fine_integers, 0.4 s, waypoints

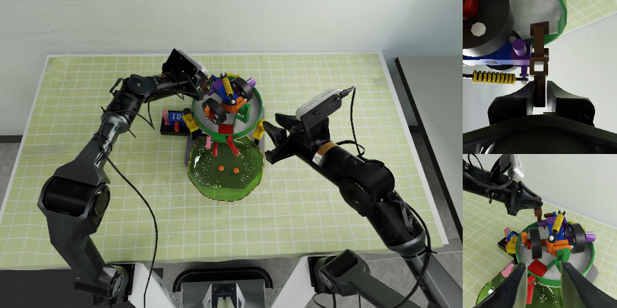R 285 -114 376, 75 49 -44, 55 -83 1, 25. L 514 47 248, 60 -64 -49, 73 68 0, 13. Camera -3 1 868, 41 -4 -91, -4 -100 3
28452,-11405,37633,-23312,-7124,-14680,2545,51390,4714,24829,8458,19433,-4926,1271

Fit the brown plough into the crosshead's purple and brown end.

28426,-11353,37702,-23256,-7230,-14743,2661,51982,4491,22429,8445,19687,-4975,0
